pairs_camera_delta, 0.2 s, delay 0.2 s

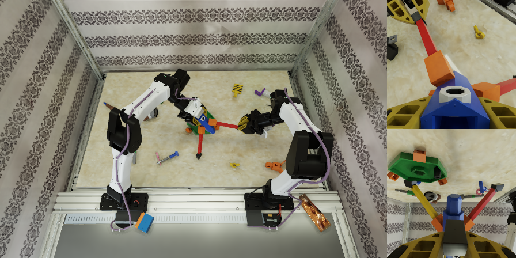R 206 -11 923, -77 24 59, -12 85 -50, 16. L 30 -45 915, 72 57 41, -55 82 -17, 38. Camera 966, -2 -49 -87

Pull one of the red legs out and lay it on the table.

R: position x=+30 y=+8 z=+11 rotation rx=-2.0 ry=+3.2 rz=-0.6 grip=-16 | L: position x=-20 y=-4 z=+6 rotation rx=-0.1 ry=-3.1 rz=+0.1 grip=-38
